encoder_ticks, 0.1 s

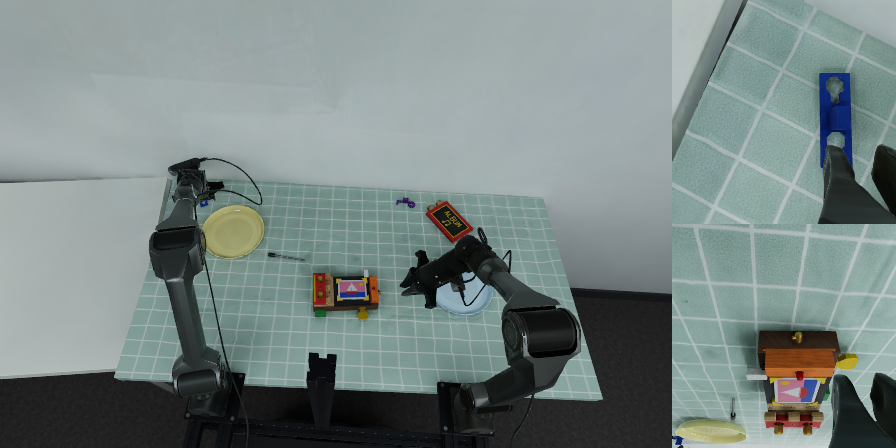R joints 8 92 -50 37 56 66, 251 -152 103, -6 49 -87, -99 -11 1, 15. L joints 14 132 -103 10 38 -22, 536 454 45, 41 23 -89, 45 -89 -3, 23. Camera -141 30 1025, 53 1 -85, 6 -100 3
2143,3093,1484,2471,2690,2798,15,2205,3555,878,2161,2480,1798,23

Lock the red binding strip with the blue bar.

2143,3093,1484,2471,2690,2798,16,2208,3543,867,2155,2480,1797,22
